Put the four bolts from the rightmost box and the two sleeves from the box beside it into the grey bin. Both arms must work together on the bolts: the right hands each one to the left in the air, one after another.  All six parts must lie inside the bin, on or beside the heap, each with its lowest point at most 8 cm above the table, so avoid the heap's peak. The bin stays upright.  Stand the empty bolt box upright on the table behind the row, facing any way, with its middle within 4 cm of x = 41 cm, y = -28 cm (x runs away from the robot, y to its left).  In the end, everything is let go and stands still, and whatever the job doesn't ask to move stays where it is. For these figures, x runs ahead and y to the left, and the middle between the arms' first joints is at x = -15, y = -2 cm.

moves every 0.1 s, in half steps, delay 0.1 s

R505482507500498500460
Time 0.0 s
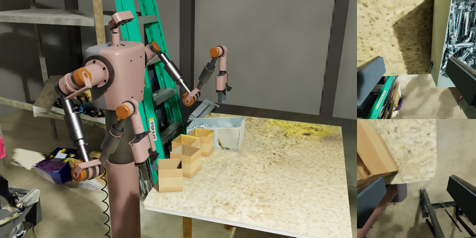C520 R472691594523597493467501406078e415687601 L564669780502600498464499407078e523665798

R510464516500494500460
R538460552499484504471
R561466586500476511492
R579484612502468516500
R584498621502466518500e593466547
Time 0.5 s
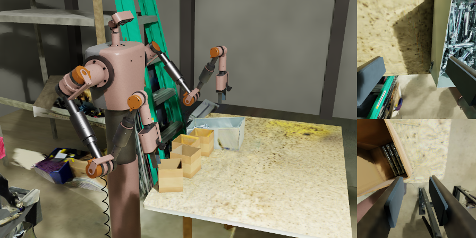C520 R482684609517598495481499402031e430682605 L564669780502600498464499407078e523665798

R580504622502466518500e585466552
R575504615502466518500
R556504586503476514500
R537502557503484509500
R516500528501492504500
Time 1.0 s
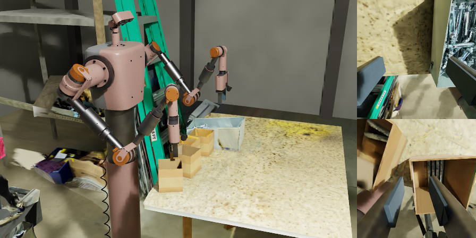C520 R498686631505600500503500400031e446676615 L564669780502600498464499407078e523665798

R504500511
R499500504
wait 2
R498508501500500513500
R496518499499500522500
R493536498499500539500
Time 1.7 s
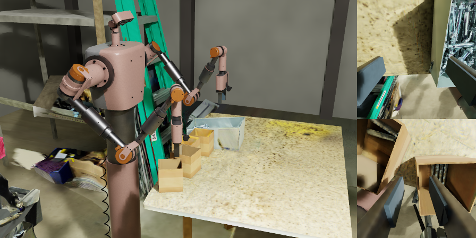C520 R498687633499600500504500400031e449674617 L564669780502600498464499407078e523665798

R490548497499500549500
R493542498498500543500
R496530501499500532500
R499514503499500515500e512486491
Re504494488
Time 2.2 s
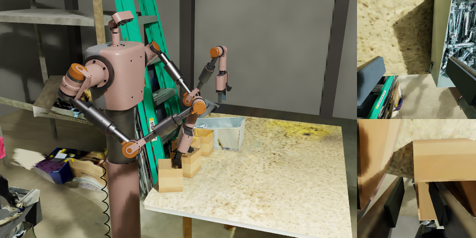C520 R497697633466594499504500400031e454669618 L564669780502600498464499407078e523665798

hold
hold
hold
hold
R500500500500500500470
R500500500500500500470
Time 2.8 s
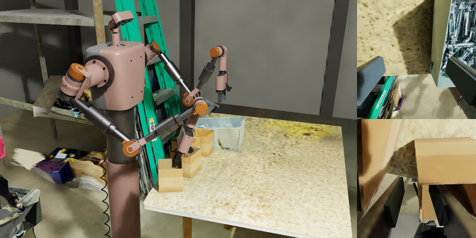C520 R497697633466594499504500400012e455669617 L564669780502600498464499407078e523665798

R500500500500500500489
hold
hold
hold
R504484499502500493499
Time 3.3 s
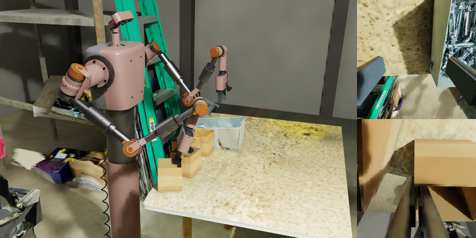C520 R497697633466594499504500400002e454669617 L564669780502600498464499407078e523665798

R508466497501502485499
R509462473500508464499
R512466451499512445499
R512474438497516437499
R508482440497516437499
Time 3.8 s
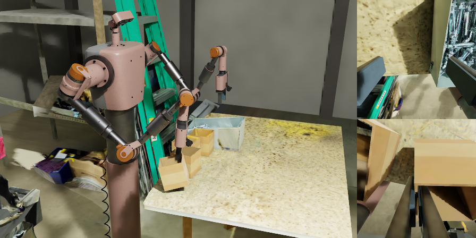C520 R500688625501600499497499400002e445674611 L564669780502600498464499407078e523665798

R508490446495516438499
R508494450493516439499e386556467
R505502460493512439499e363560475
R502508463491510439499
R496514472490510442499
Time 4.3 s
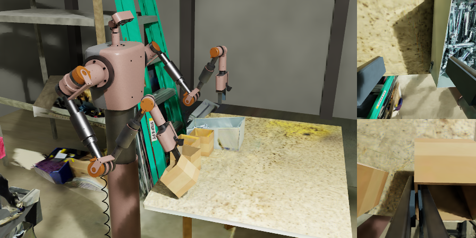C520 R503687615549587492485500401002e419686605 L564669780502600498464499407078e523665798

R493518479488508443499
R488524490489504446499
R483532495488502449500
R480534499486500450500
R478536504486498450500
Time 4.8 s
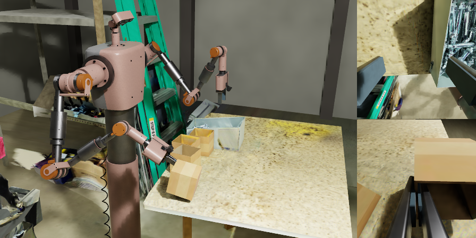C520 R503691611587545481479501402002e368691609 L564669780502600498464499407078e523665798

R481532505488498462500
R483528506490498472500
R489516504492500473500e451488577
R490510502493500475500e465492581
R489508500494500477500
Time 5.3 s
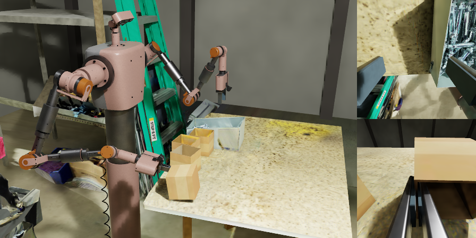C520 R499696612597516480480500402002e345685624 L564669780502600498464499407078e523665798

R489506500494500477500
R490508502494502477500
R492508501495502474500
R491508499494500477500
R491504499495500481500
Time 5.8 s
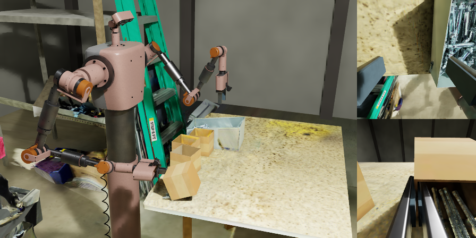C520 R497697613598493481480499402002e343684640 L564669780502600498464499407078e523665798

R496504499498502490500
hold
hold
hold
hold
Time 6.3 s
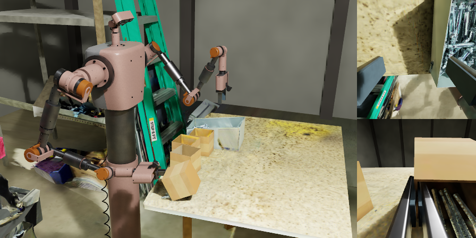C520 R496697613597489480480500402002e346685644 L564669780502600498464499407078e523665798

R516500496
R531500493499500503500
R545498490499500504500
R554496489502500506500
R555498489502498506500
R555496489499498504500
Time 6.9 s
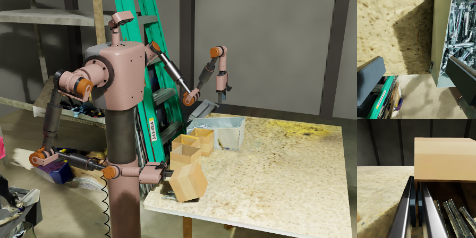C520 R507698610598493479479500402002e353689635 L564669780502600498464499407078e523665798

R552492492500496511500
R552488496502492518500
R535474509502480540500
R519464519504470558500
R507456525496462565500
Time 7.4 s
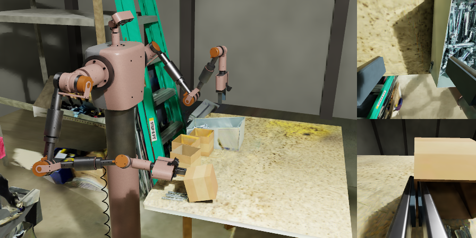C520 R517695610598516488488500401002e364688609 L564669780502600498464499407078e523665798

R506460521492462567500
R508464516488462566500
R511462513487462564500
R512464515484462563500e683442472
R514464514484462561500e691444504
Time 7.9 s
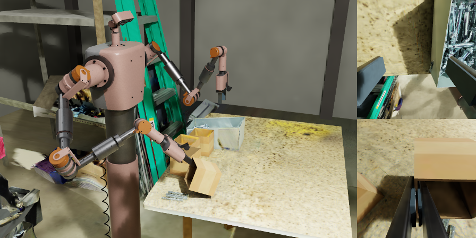C520 R518688615565574514528494404002e405665566 L564669780502600498464499407078e523665798

R514470521481462560500
R513478519477462559500
R511494519467462556500
R510506516461460552500e644450588
R507518514458458549500e625464604
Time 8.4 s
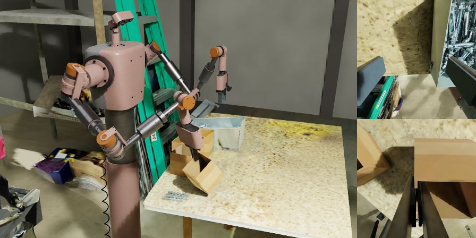C520 R520685618519598508559495420002e444651573 L564669780502600498464499407078e523665798

R507524521458460549500
R506522517460464542500
R505520513462470537500
R502524510477482523500
R500526511490492512500
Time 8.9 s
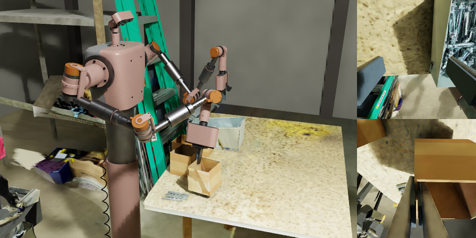C520 R521691621485596475584499445002e466646598 L564669780502600498464499407078e523665798

R499526504496496506500e496526531
R500526500e491534529
R498516505
R498504501
hold
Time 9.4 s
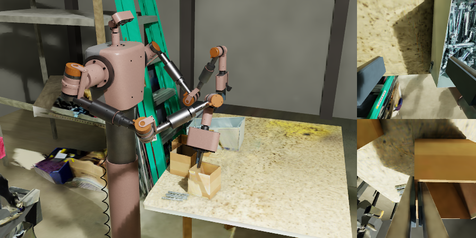C520 R521696621481594471585500447002e467650605 L564669780502600498464499407078e523665798

hold
R498500501500500500520 L500496481499510496460
R498500501500500500520 L499492462496520495460
R502484506500502500510 L496482418491544488468
R506464511e511494524 L493474386489562483489
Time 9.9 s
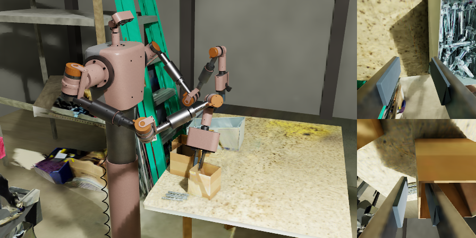C520 R521696621481594471585501447021e466650605 L564668772506600495450498413031e524664796

R496454506504512492500e499508515 L492474365483568483500e512484485
R483452500508526487500 L492478358479568484500e514482493
R453472475515548477500 L489484357476568487500
R428488454519566470500 L488490355473564491500
R417498441520570467500 L488494355470562494500
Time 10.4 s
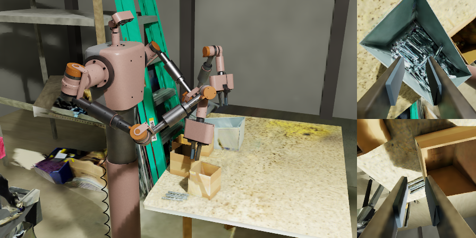C520 R514686618489598484562494422021e459657603 L562663735509595469409496460027e526660791

R417500441519570465500e398590471 L489496357469560496500e512482491
R416502443519570465500e390588484 L489496357470560498500e518474491
R416506443521572463500 L490496359471560498500
R413530440512566457500 L491498363471556498500
R410550439505560454500 L488496366472554499500
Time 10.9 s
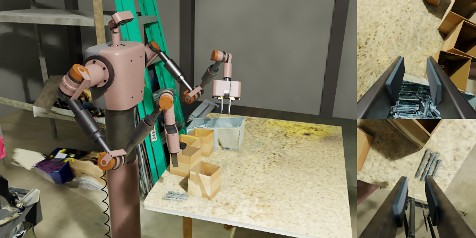C520 R494688604520598499502499400021e431678597 L559662699488583445402497517027e528655786

R426550454500542464500 L491498403481538500500e526452482
R446538468498528475500 L495498438489524500500e527456499
R474520486498514490500 L500500477496512499500
R490506495 L502500495
hold
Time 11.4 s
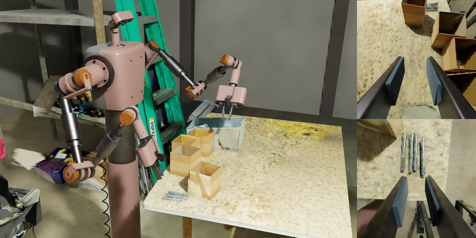C520 R482696597536593492480499402021e402690600 L557662684476577441407500538027e531647782

hold
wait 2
R503518503501502496500
R505536509499502492500
R505564515497506486500
R511580517496508482500
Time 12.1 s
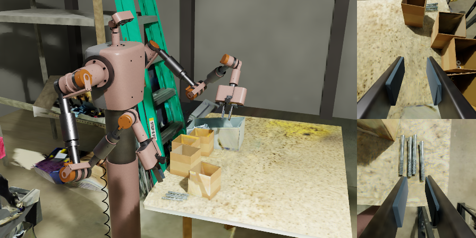C520 R484701597543590489476500403021e395691603 L557662684476577441407500538027e531647782

R504574516496506489500
R500556513498504494500
R498544507
R501540504
R512524498
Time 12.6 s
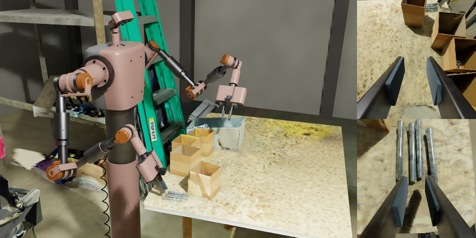C520 R486715599548586486473499404021e382694610 L557662684476577441407500538027e531647782

R526510495
R533502492
R533500490
R529500492
R526502495
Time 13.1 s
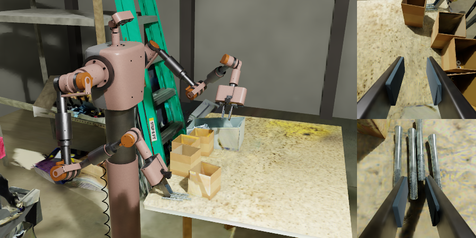C520 R492716597548586486473499404021e385694610 L557662684476577441407500538027e531647782

R516502496
R506500500
hold
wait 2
R499502504
R502500510
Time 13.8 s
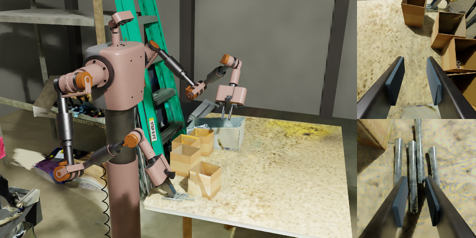C520 R495716597549586486473499404021e389694610 L557662684476577441407500538027e531647782

R501500508
R499500504
hold
hold
hold
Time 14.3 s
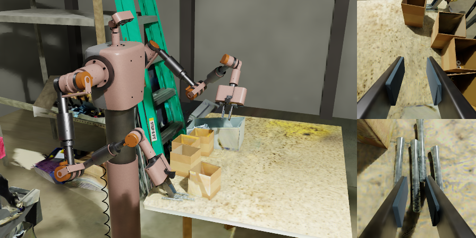C520 R495716597548586486473499404021e389694610 L557662684476577441407500538027e531647782

R500500500500500500479
R500500500500500500479
R500500500499500498493
R500500500500500500493
R500502500500500500493
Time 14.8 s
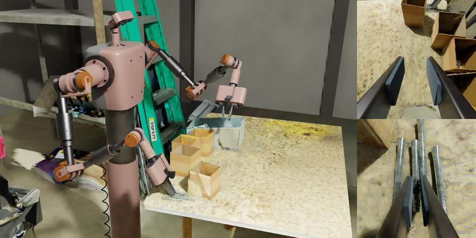C520 R495716598549586486473499404009e389694610 L557662684476577441407500538027e531647782

R502480499501500504493
R504460499502500506493
R509430497503498508493
R516408496503496509493 Le517486524
R525380493501492508493 Le521484529
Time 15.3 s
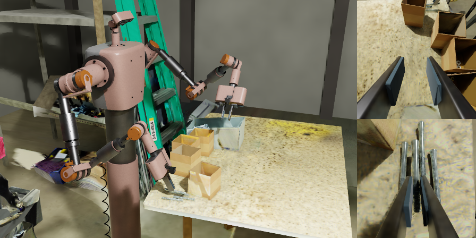C520 R495708598542590488474499403009e400692607 L557661684476576440407500538027e532647782

R529366492500486506493
R540358500502478506493
R547358513502472506493
R569400556499456503493 Le512490515
R585444595498440501493 Le513486519
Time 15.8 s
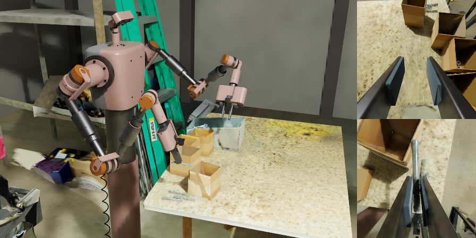C520 R504676600538593497493499400009e434678598 L557661684476576440407500538027e534645786

R588474619501434502493
R586484622501434502493
R586486622499434503493
R586486622499436503493
R586484622501436502493 Le509490512
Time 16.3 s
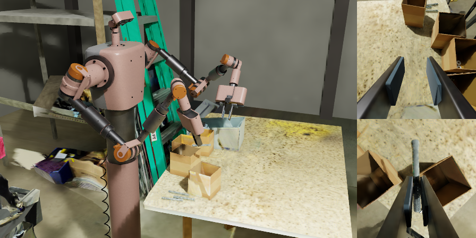C520 R526670629531593517551499414009e454665606 L558661684476576440407500538027e536644788

R585486623501434502493 Le509488514
R581486620499436503493
R579486614499440503493
R558488583499458503493 L491510482
R537492555501474502493 L485522463
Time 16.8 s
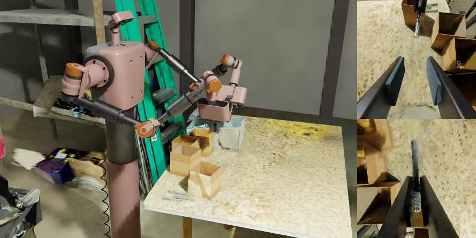C520 R548667661515594531590500457009e471647618 L558662683476577440407500537027e536642788

R516496528500488500493 L479532452
R505498509 L478536451e494500477
L481534460e497498486
L488534472
L493520486
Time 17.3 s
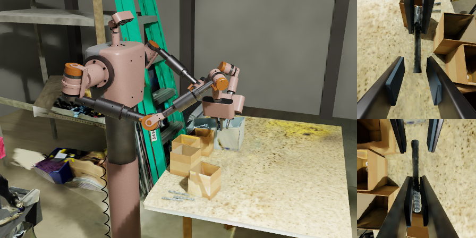C520 R549667664513594531593500462009e474642622 L553669672476576440407500537027e535643784

L497506497
hold
hold
L500500500500500500472
L500500500500500500472
